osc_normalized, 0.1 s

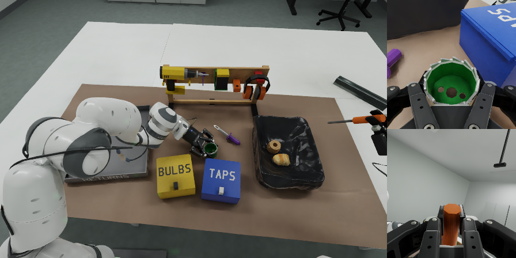R 400 -441 447, 48 79 39, 75 -60 29, 21. L 484 -32 39, -35 -83 -44, -92 38 1, 66. Camera 17 7 866, 58 7 -81, 10 -100 -1

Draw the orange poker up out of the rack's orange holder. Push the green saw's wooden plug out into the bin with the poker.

[0.001, -0.001, -0.003, 0.000, 0.000, 0.000, 1.00, 0.000, -0.003, -0.009, 0.004, -0.002, 0.002, 0.42]
